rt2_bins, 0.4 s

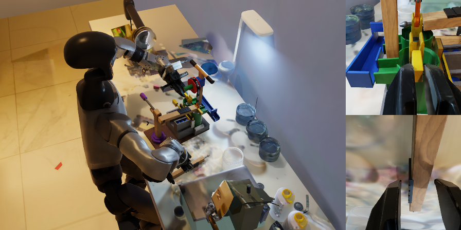R 227 -171 28, 42 10 -90, -25 97 -1, 28. L 306 77 121, 22 -95 -21, -97 -23 1, 8. Camera -43 -771 1028, 22 63 -75, 94 -33 0

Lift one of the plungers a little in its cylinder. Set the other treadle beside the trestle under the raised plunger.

0 128 128 128 128 127 128 255 128 128 128 128 128 128 255
